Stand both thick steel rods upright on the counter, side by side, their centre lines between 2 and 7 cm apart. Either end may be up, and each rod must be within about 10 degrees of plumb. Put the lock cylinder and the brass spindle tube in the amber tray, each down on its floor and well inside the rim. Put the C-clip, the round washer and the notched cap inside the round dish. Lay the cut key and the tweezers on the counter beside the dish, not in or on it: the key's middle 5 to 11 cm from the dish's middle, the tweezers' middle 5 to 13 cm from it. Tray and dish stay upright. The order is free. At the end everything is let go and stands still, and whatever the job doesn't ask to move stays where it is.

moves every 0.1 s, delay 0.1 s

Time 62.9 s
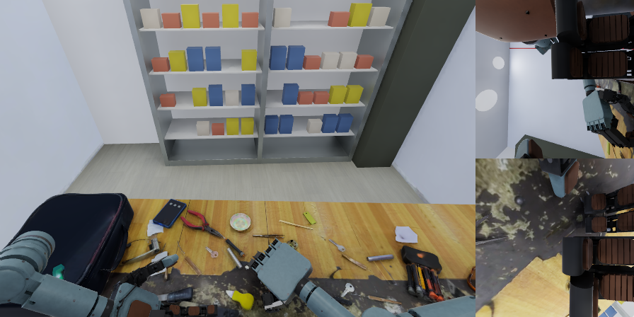C538 R522664320520598506529500404028e617610281 L475621300576439522565566461146e356594275 E500537

R506501477
R505500477
R504501476500498500500
R503501475
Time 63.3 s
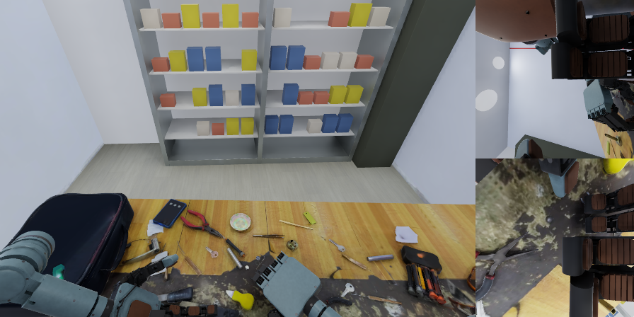C538 R524664310520598507531500405028e620613277 L475621300576439522565566461146e356594275 E500537

R502500476500498500500
R501501475499497500500
R501501480
R500500485
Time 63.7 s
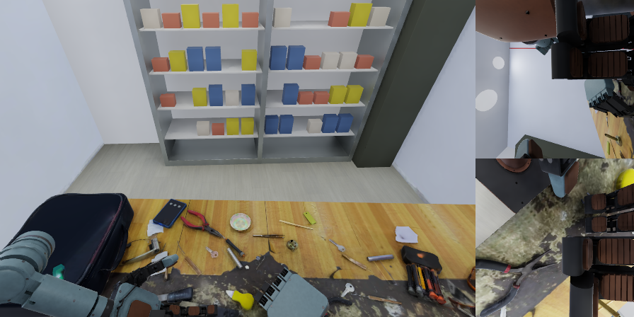C538 R525664301520598507533500406028e622615273 L475621300576439522565566461146e356594275 E500537

R500500490500499501500
R500500493
R500501497
hold
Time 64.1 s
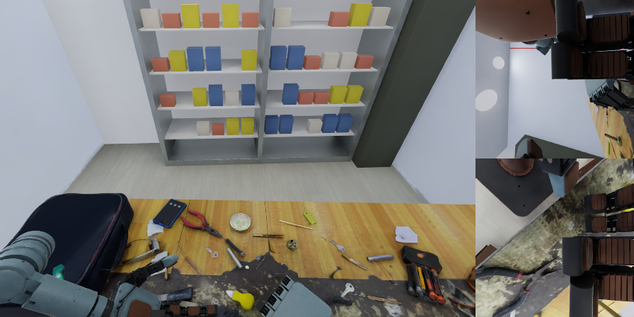C538 R525664298519598507534500406028e622616271 L475621300576439522565566461146e356594275 E500537

hold
hold
R500497500
R500495500
R500489500
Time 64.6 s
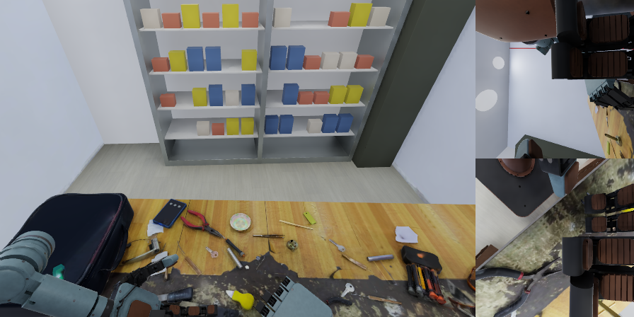C538 R525664297520598507534500406028e622616271 L475621300576439522565566461146e356594275 E500537

R500482500
R495484509501501501524
R491489518503503502524
R483489532506506504511
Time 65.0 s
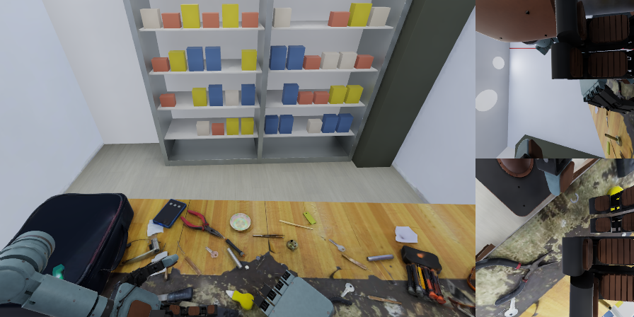C538 R523658301519598508532502405050e619615274 L475621300576439522565566461146e356594275 E500537

R477489543507508506500
R476493546508509506500
R475497547508509506500
R475500547508509505493
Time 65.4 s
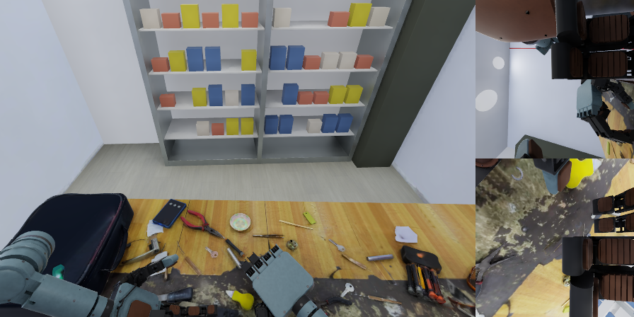C538 R513655320511598517518515403051e608616276 L475621300576439522565566461146e356594275 E500537

R477502548508510505493
R480502538507507504500
R483503530506506503500
R489502519503504502500
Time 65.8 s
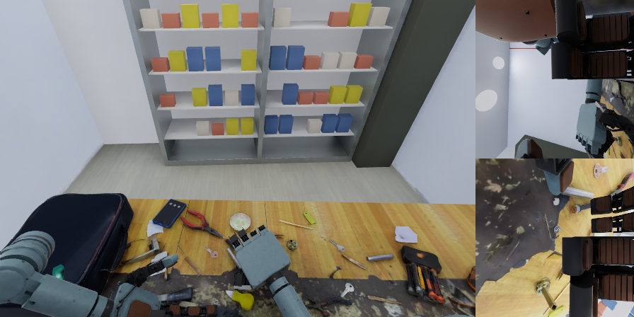C538 R505656338507596527505526404044e593617277 L475621300576439522565566461146e356594275 E500537

R493501510502502501500
R497500505
hold
hold
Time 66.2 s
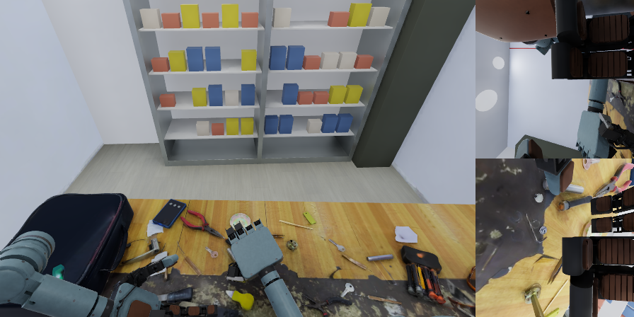C538 R503656341506596528503528404044e588617276 L475621300576439522565566461146e356594275 E500537

hold
R503502500
R506504500
R510507500
R513509500
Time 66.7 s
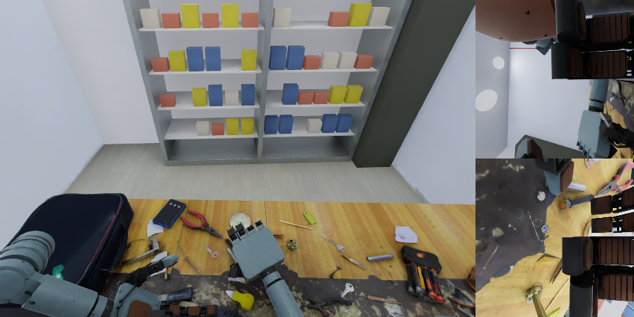C538 R505658341506596528503528404044e590617276 L475621300576439522565566461146e356594275 E500537

R511508500
R508508500
R503506500
R501504500
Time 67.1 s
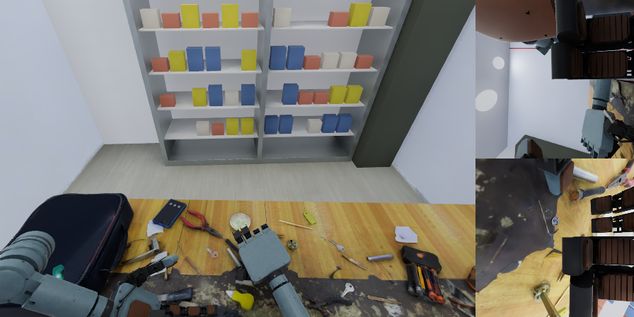C538 R508661341506596528503528404044e592618276 L475621300576439522565566461146e356594275 E500537

hold
hold
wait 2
R500501500
R500502500
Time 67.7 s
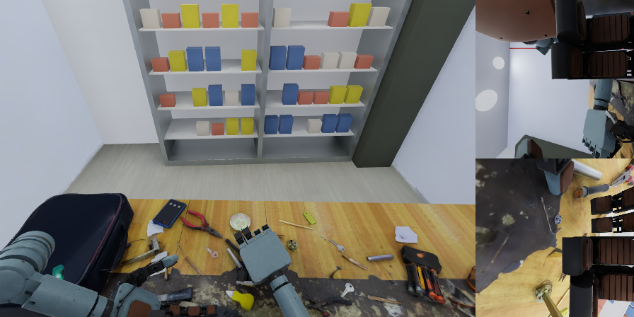C538 R508661341506596528503528404044e592618275 L475621300576439522565566461146e356594275 E500537

R500503500
R500503500
R500502500
R500502500
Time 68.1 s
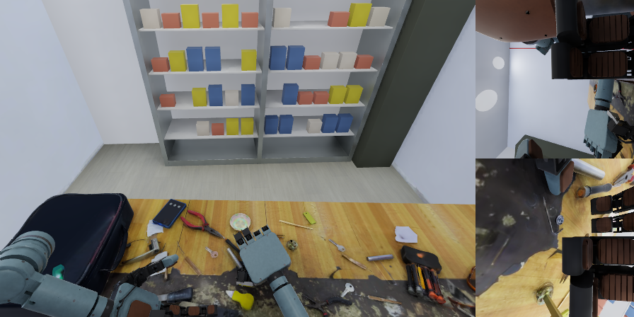C538 R508662341506596528503528404044e591618275 L475621300576439522565566461146e356594275 E500537

R500503500
R501503500
R500500500
R500500500
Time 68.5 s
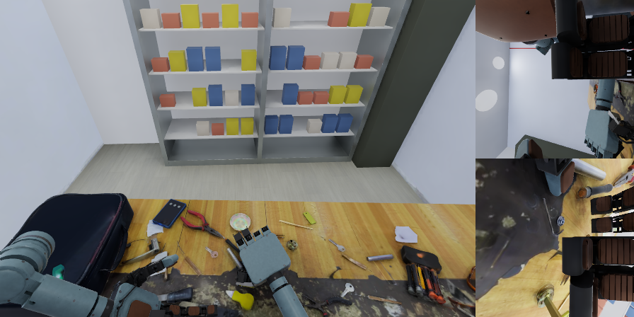C538 R508663341506596529503528404043e591618275 L475621300576439522565566461146e356594275 E500537

hold
hold
R503501496
R506501492500501500500
R512501485500500500500
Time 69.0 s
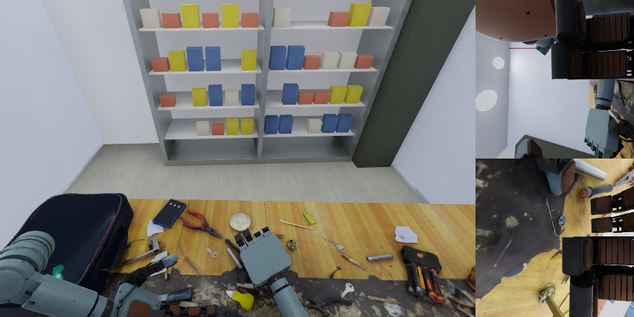C538 R509663339506596529502529404043e594619274 L475621300576439522565566461146e356594275 E500537

R516501480500498500500
R516501479499492500500
R516502480500487500500
R516501481500486500500
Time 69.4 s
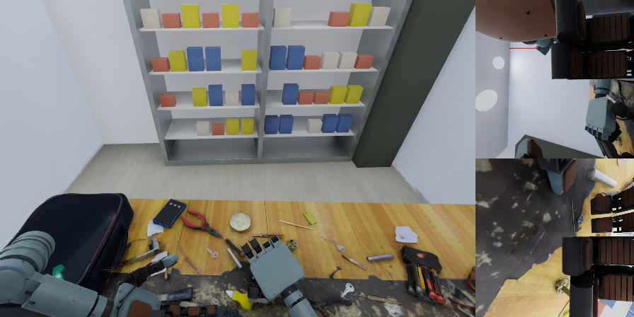C538 R515663330502596529513528405043e605619273 L475621300576439522565566461146e356594275 E500537

R516502480500484499500
R514500480500486500500
R514500479500489499500
R513501477500492499500
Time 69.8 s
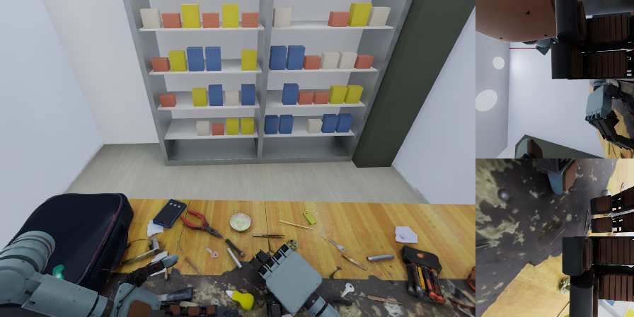C538 R521663321496596528533528410042e619615274 L475621300576439522565566461146e356594275 E500537

R511501476501494500500
R509501475500496500500
R508502475
R506501479
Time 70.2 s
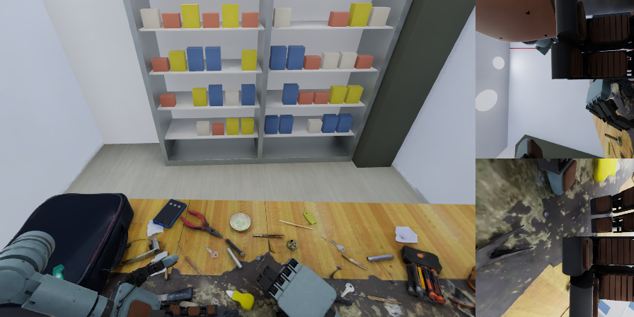C538 R525663311495596529538529412043e626615271 L475621300576439522565566461146e356594275 E500537

R504501482
R503501488
R502501493
R501501497
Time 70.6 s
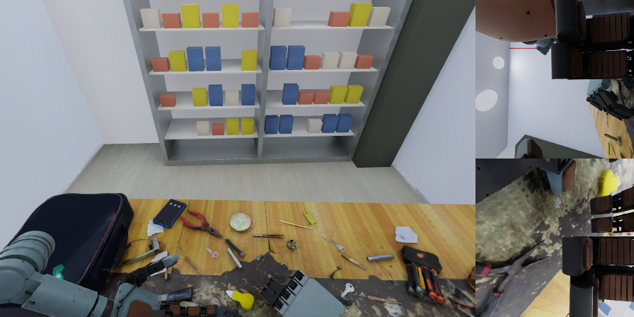C538 R526663305495596529538529412042e627615268 L475621300576439522565566461146e356594275 E500537

hold
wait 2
R500498500
R500495500
R500488500
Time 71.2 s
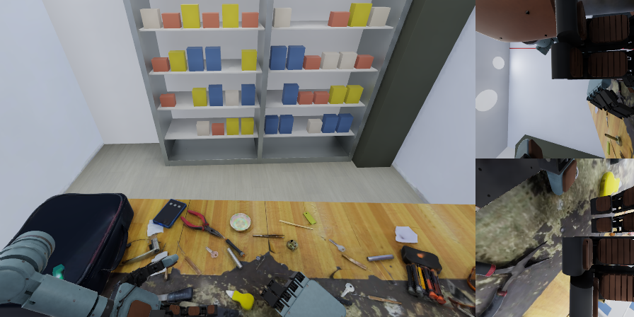C538 R526663305495596528538528412043e628615268 L475621300576439522565566461146e356594275 E500537

R500482500
R497486509498498499485
R494492518496497498485
R490490533494495497500
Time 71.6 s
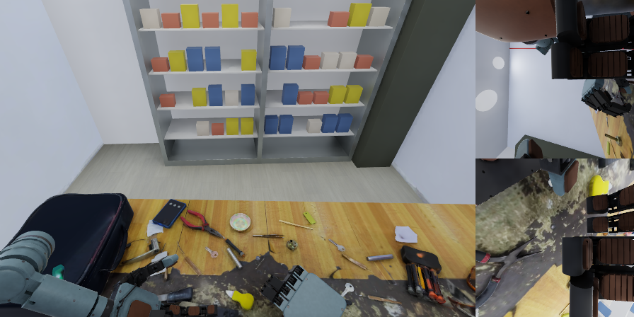C538 R525658308497597525541524412027e629610273 L475621300576439522564566461146e356594275 E500537

R486489543491492496500
R485493549491491495500
R486499550492492495500
R488502542494494496500
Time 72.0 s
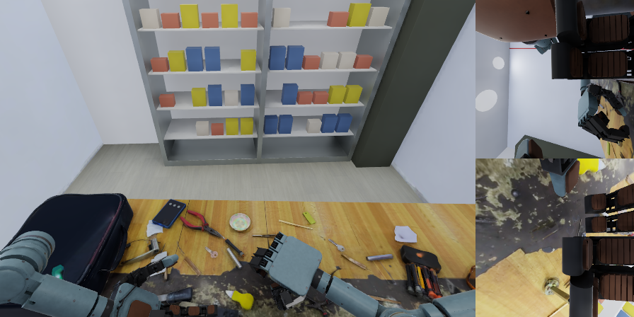C538 R519657326501600509553507416028e626600287 L475621300576439522565566461146e356594275 E500537

R490504532495495497500
R494504521497496497500
R497503513499498498500e495506498
R498501506e499508495
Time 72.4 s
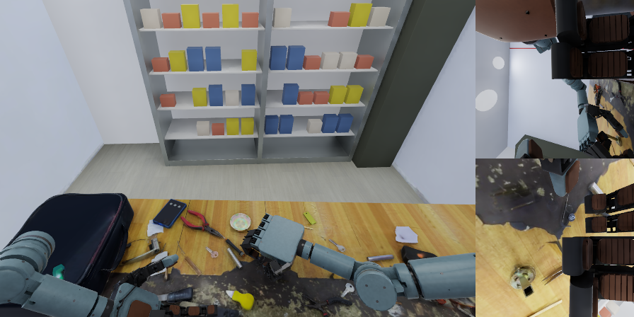C538 R516658337504600504559500419028e621596292 L475621300576439523565566461146e356594275 E500537

hold
hold
hold
R501502502
R503504503
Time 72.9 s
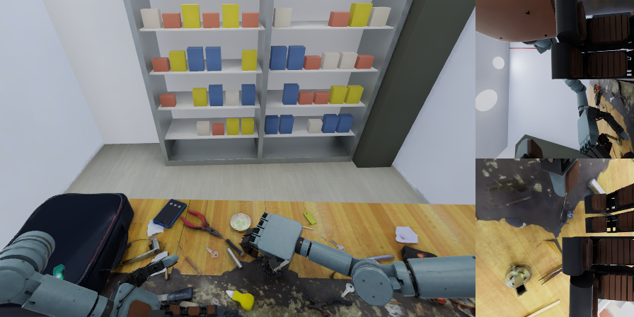C538 R516658337504600503558500419028e621597291 L475621300576439522565566461146e356594275 E500537

R506507505
R508509508
R507510506e501510492
R505508504e500510493
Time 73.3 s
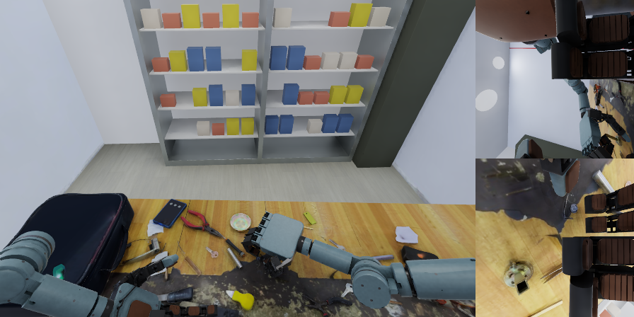C538 R518661340504600503559500419028e621599290 L475621300576439522565566461146e356594275 E500537

R502506502
R500504501
hold
hold
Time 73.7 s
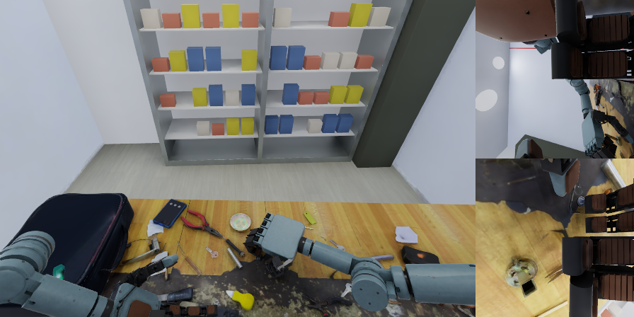C538 R519663340504600503558500419028e621601289 L475621300576439522565566461146e356594275 E500537

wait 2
R500501500
R500502500
R501502500
R500503499
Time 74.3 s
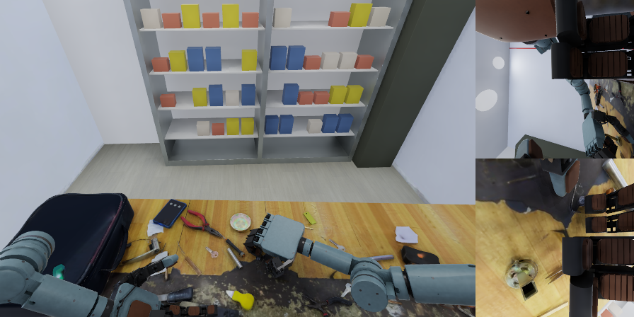C538 R519664340504600503558500419028e620601289 L475621300576439522565566461146e356594275 E500537

R500503500
R500503500
R500502500
R500500500
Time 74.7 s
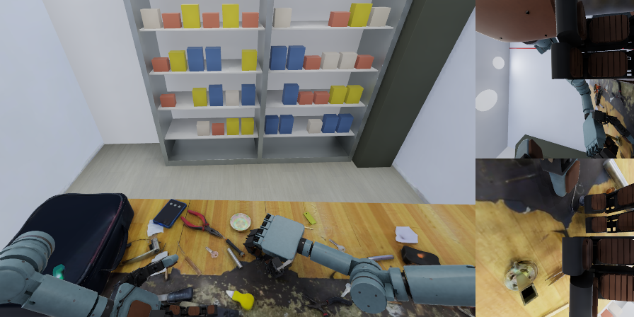C538 R519664341503600503558501419028e620602289 L475621300576439522565566461146e356594275 E500537

hold
hold
R500499500
R500498500
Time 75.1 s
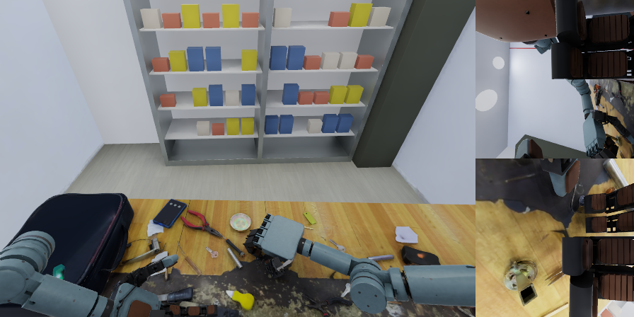C538 R519664341503600503558501419028e620602289 L475621300576439522565566461146e356594275 E500537

hold
hold
hold
R499500498500504500500
R497500496500507500500
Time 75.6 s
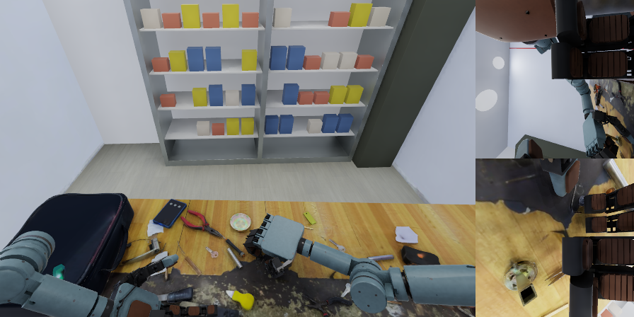C538 R519664341505600505556501417028e620602288 L475621300576439522565566461146e356594275 E500537

R494500490498512501500
R493499488499517501500
R491499484498517502500
R490501483498516501500
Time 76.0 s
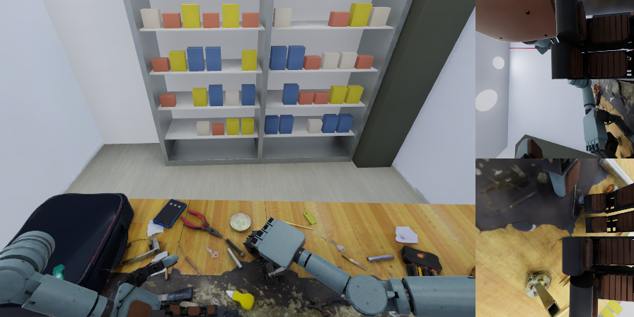C538 R517664337506600503536501407028e616607284 L475621300576439522565566461146e356594275 E500537

R489500481499514501500
R489500477499513501500
R495500476499509501500
R502500476499505501500
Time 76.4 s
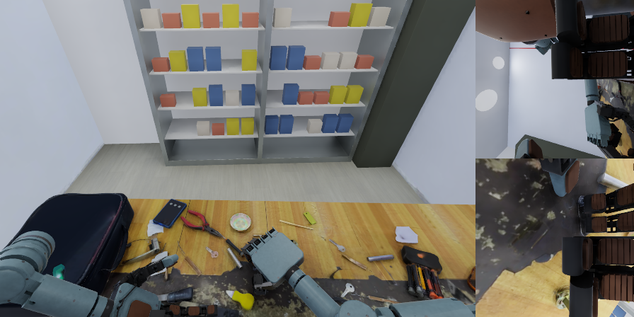C538 R514664328505600502518501402028e611613280 L475621300576439522565566461146e356594275 E500537

R509500478
R512501478
R515501479
R516501479500499500500
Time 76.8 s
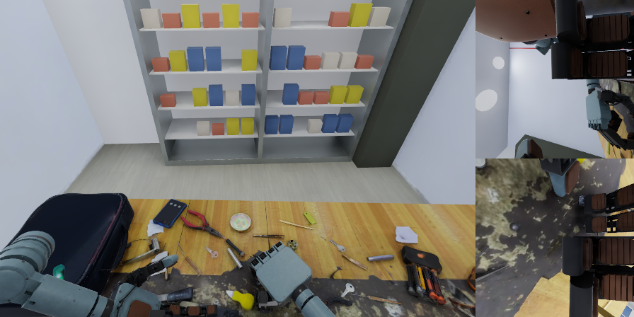C538 R519664319505600501516500401028e614616274 L475621300576439522565566461146e356594275 E500537

R516501481500498500500
R517501481499498500500
R517501481499498500500
R517501481500498500500
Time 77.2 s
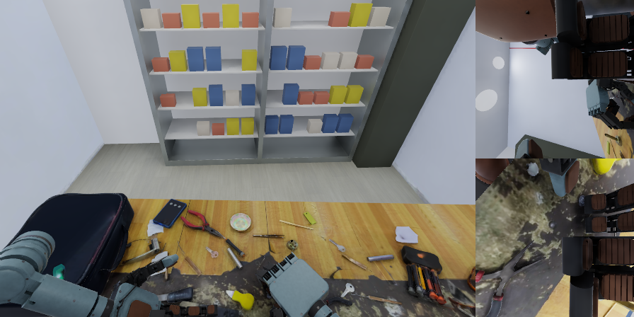C538 R525664311504600501519500402028e622617270 L475621300576439522565566461146e356594275 E500537

R517501481
R517501481500499500500
R516501480
R516501479
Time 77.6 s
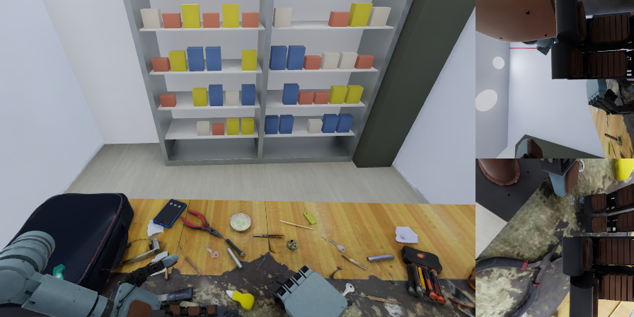C538 R532664302504600502520501402028e629616264 L475621300576439522565566461146e356594275 E500537

R513501483
R511501486
R507500492
R504501495
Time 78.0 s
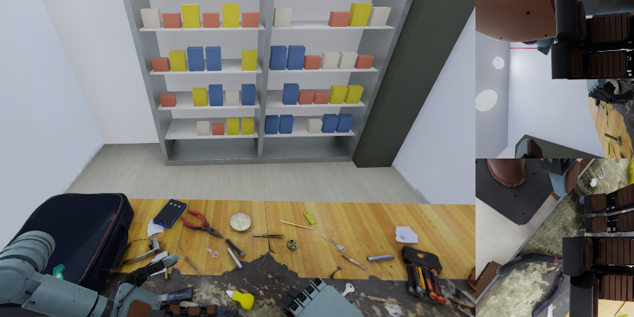C538 R537664297504600501520501402028e634616259 L475621300576439522564566461146e356594275 E500537

R502500497
hold
hold
hold
